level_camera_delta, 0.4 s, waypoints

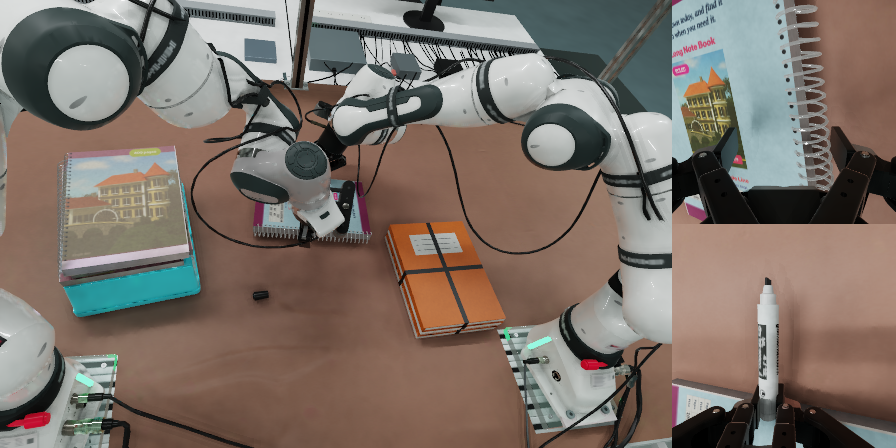R 89 842 826, -32 95 -3, 95 32 4, 16. L 88 814 619, 15 93 33, -10 34 -93, 79. Camera 865, 15 78 61, 98 -18 0

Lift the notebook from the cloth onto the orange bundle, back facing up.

R501498469496499498484 L499473522512470502493
